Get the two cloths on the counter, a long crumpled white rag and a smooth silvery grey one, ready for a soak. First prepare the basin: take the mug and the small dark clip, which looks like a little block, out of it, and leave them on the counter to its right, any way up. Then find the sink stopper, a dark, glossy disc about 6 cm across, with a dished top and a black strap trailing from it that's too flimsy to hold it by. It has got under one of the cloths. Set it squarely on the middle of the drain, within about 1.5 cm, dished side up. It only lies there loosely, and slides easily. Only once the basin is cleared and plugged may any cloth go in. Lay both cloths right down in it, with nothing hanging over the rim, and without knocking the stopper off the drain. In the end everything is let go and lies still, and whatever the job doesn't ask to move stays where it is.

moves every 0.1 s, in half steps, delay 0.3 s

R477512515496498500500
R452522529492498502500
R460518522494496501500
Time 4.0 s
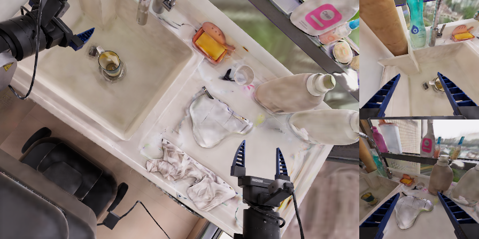C576 R594657242521529594598498479102e529664145 L470690336557556560571503429102e397688253

R460518522496496500500
R452524529492498502500
R436528538490496503500
R461516524496496500500
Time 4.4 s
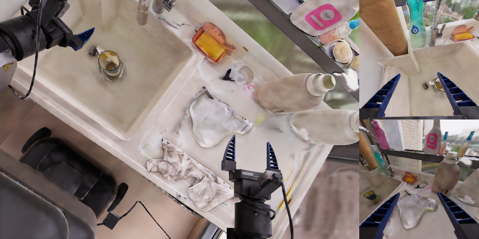C576 R586661247519533592598498480102e528665145 L470690336557556560571503429102e397688253

R461516524496496500500
R452524529492498502500
R436528538490494503500
R458516523494496501500
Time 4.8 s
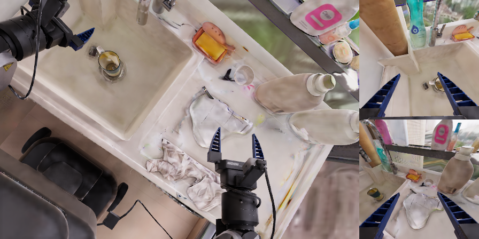C576 R579665251518538591598498482102e526667145 L470690336557556560571503429102e397688253

R459514525496496500500
R450522530492496502500
R435528539490494503500
R459514525
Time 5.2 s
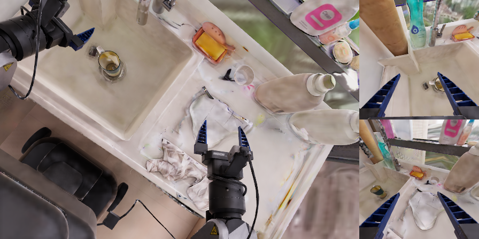C576 R570670257516543589599498483102e526668146 L470690336557556560571503429102e397688253

R457514526497496502500
R451522532494496501500
R435528539492494502500
R459514525497496502500
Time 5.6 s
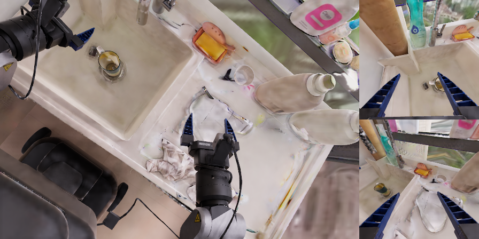C576 R560675263513548587599499486102e526670150 L470690336557556560571503429102e397688253

R459516525497494502500
R453524531493494499500
R437530540492492502500e512504530
R459516525497496502500e515496515
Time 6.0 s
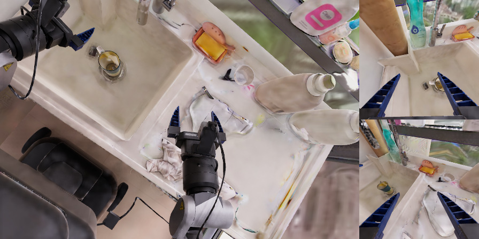C576 R551680269511552585599499488102e526672155 L470690336557556560571503429102e397688253

R461518524496494500500
R453526531493494499500
R439534539492492502500
R464520525497494502500
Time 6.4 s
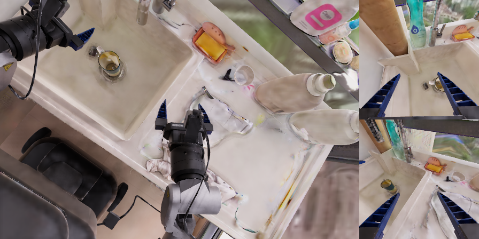C576 R542684274508556582600499492102e527673160 L470690336557556560571503429102e397688253

R465522524496494500500e513498520
R458532531493494499500e514498529
R443538537491490500500
R464522525496494500500
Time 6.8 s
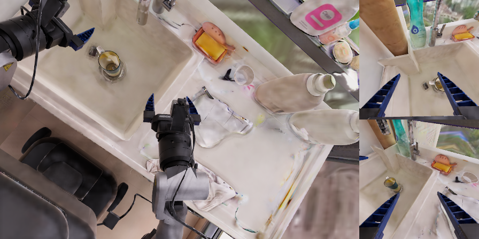C576 R534690280504559580600499495102e527675166 L470690336557556560571503429102e397688253

R465522524496494500500
R458532531494494501500e502504533
R445540537494490501500e502504540
R465524524497492499500
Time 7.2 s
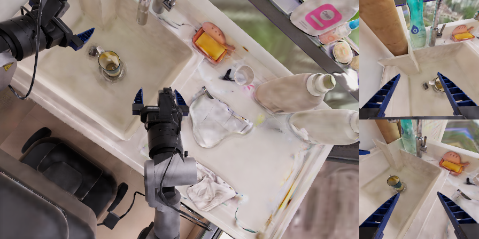C576 R526696285501563578600499500102e528676171 L470690336557556560571503429102e397688253

R465524524496494500500
R459532532493494499500
R445540537494490501500
R467524523496494500500e500498525
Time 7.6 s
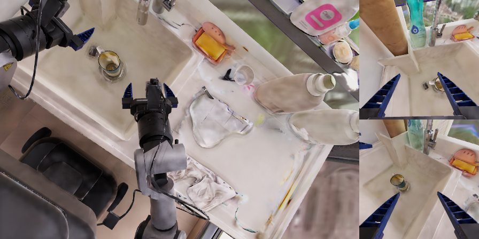C576 R518702291497566575600498505102e527676178 L470690336557556560571503429102e397688253

R467524523496494500500e502498529
R460532531495492498500
R447540536493490499500
R465522524496494500500
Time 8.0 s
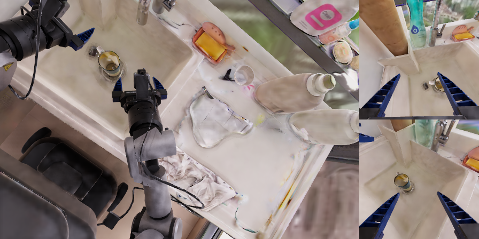C576 R510708296494569572600499510102e525677185 L470690336557556560571503429102e397688253

R467520523497494499500
R465528527496494500500
R458530528496494500500e498492538
R468522525497494499500e504490532
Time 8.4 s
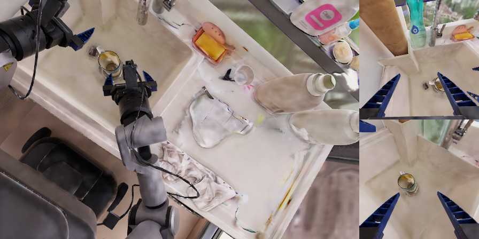C576 R503714302490571569599499515102e523677191 L470690336557556560571503429102e397688253

R481514515
R484512513497498499500
R482512512
R484510512498496501500e508490518
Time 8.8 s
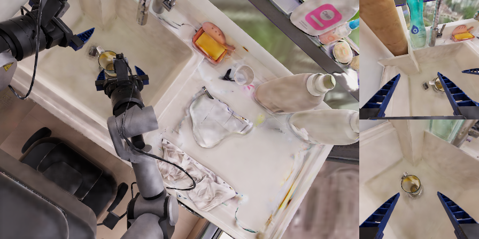C576 R497718305488573568598499518102e522676196 L470690336557556560571503429102e397688253

R487508510e516486516
R494506510
R492508507499498498500
R491508508
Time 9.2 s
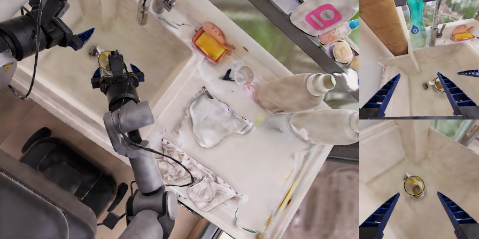C576 R494720308487573567598500519102e522676199 L470690336557556560571503429102e397688253

R491506508
R494502506e509490511
Re512490509
hold
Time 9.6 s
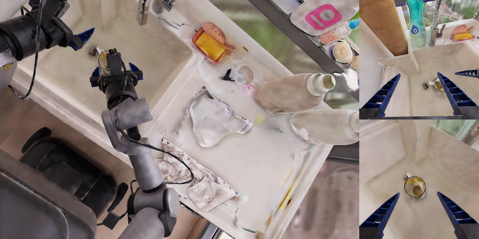C576 R493722308487574566598500520102e523675201 L470690336557556560571503429102e397688253

hold
hold
R492522511
R485542522
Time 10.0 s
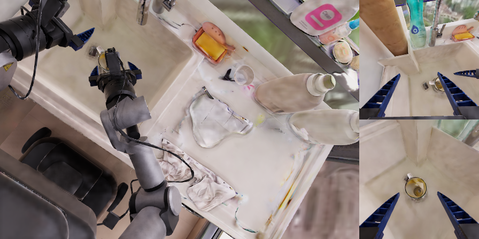C576 R492722309487574566598500520102e523674202 L470690336557556560571503429102e397688253

R481552524
R484550525e489492529
R489542522e496488530
R493534520
R495518512497498499460
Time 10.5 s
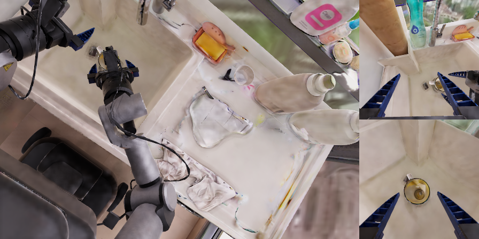C576 R490731314487574566598500520102e520674205 L470690336557556560571503429102e397688253

R497506504498498501460
R501498502500500500469
R500500500500500500484
R500500500500500500484
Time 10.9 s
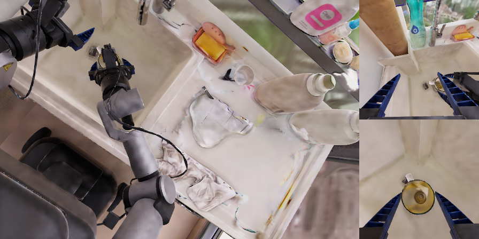C576 R489735316486574566598500521075e519673208 L470690336557556560571503429102e397688253

R500500500500500500484
R508474489
R517446477
R519434476
R517438477
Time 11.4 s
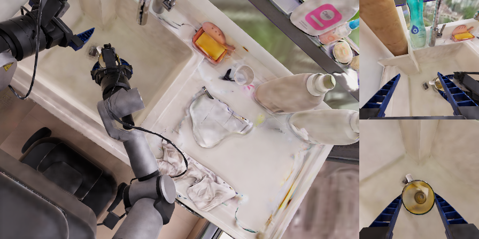C576 R490732314486575565598500521075e522672207 L470690336557556560571503429102e397688253

R508464486
R504486495
hold
hold
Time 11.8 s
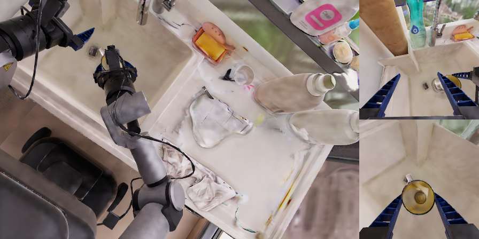C576 R492723311486574566598500521075e526671204 L470690336557556560571503429102e397688253

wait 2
R517476493
R533450489
R553420489
R561404486
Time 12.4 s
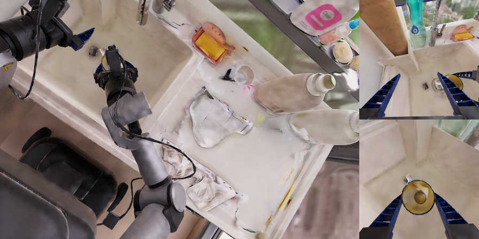C576 R494720309486575565598501521075e529670203 L470690336557556560571503429102e397688253

R571400488
R571402488
R578408488
R585414489
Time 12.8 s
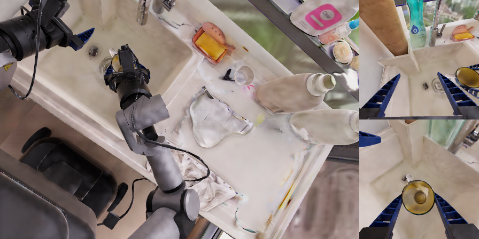C576 R506703305485575565598501521075e538663201 L470690336557556560571503429102e397688253

R585436492
R577454494e542450481
R571466492499504498490e539450480
R549478498
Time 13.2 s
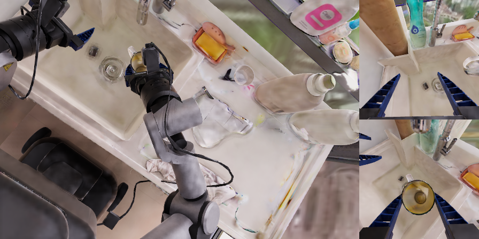C576 R521689303485574565598501521075e547654198 L470690336557556560571503429102e397688253

R548484500
R561486498
R581482498
R552486499e517474486
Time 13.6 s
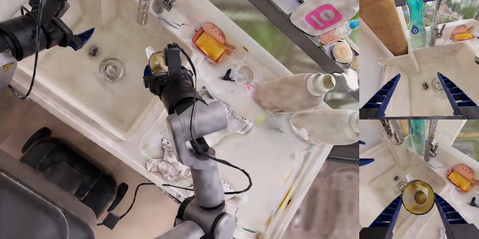C576 R529686301486575564598501521075e552648195 L470690336557556560571503429102e397688253

R553492500e514476488
R564498499502502499490
R581500498
R550498499
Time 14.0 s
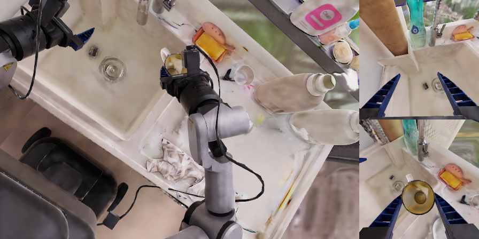C576 R543683301486575565598500520075e554644192 L470690336557556560571503429102e397688253

R552500499
R562500500
R582500500
R554498502
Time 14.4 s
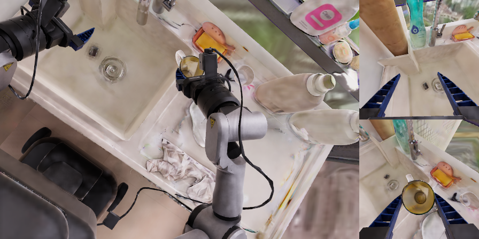C576 R552684300487575565598500520075e556642191 L470690336557556560571503429102e397688253

R551498501500506500490
R562498500
R577500498
R548498500
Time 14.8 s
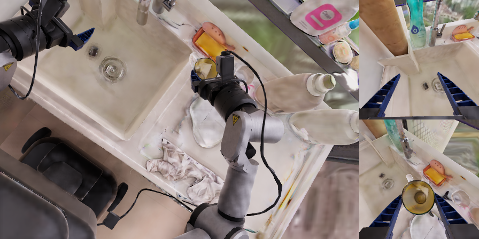C576 R567684299488575565598500518075e556640193 L470690336557556560571503429102e397688253

R540516503
R548532503
R541546500
R520548503
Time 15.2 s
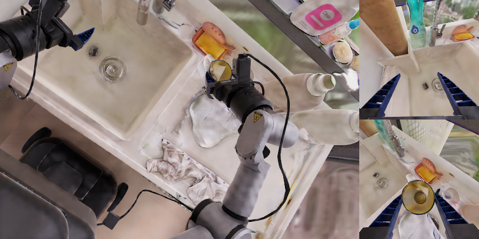C576 R578687299488575565598499518075e556639196 L470690336557556560571503429102e397688253

R504544503
R502538499
R500520500500502500524
R500508500500502500524
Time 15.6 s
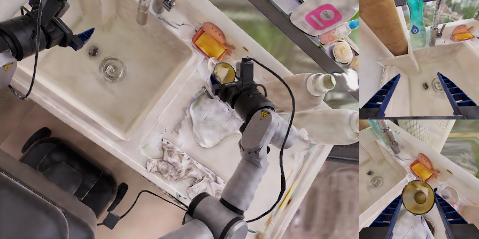C576 R582694299489575566598500517075e554641198 L470690336557556560571503429102e397688253

R500502500500500500518
hold
hold
hold
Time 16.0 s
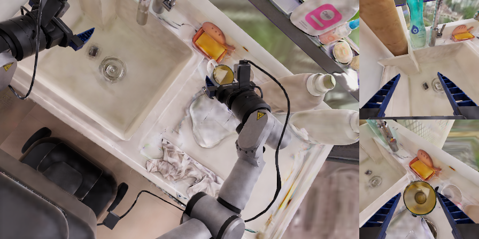C576 R582697299489575566599500517097e554642198 L470690336557556560571503429102e397688253

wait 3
R502478483
R506456465
R514440439
R515434425
R514446430
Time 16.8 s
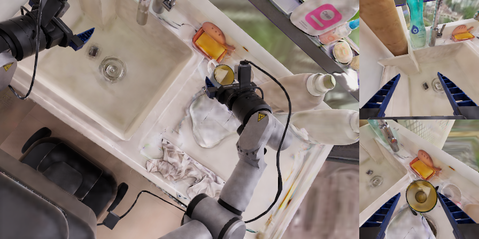C576 R582691294488575566599500517098e556640193 L470690336557556560571503429102e397688253

R512460443
R505484468
R504496486
hold
